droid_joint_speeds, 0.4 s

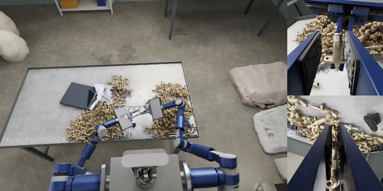R joints -60 111 118 -64 25 95 58, 513 -10 88, 6 83 -55, -94 -14 -31, 5. L joints -94 -89 124 -108 -42 45 55, 490 19 145, 45 -86 -25, -88 -37 -30, 22. Camera -92 12 1286, 54 -3 -84, -6 -100 0

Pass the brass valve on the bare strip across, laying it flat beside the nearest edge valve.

[-0.22, 0.07, -0.30, -0.43, -0.07, -0.19, -0.34, 1.00, -0.06, 0.14, -0.04, -0.11, -0.13, 0.22, -0.10, 0.77]
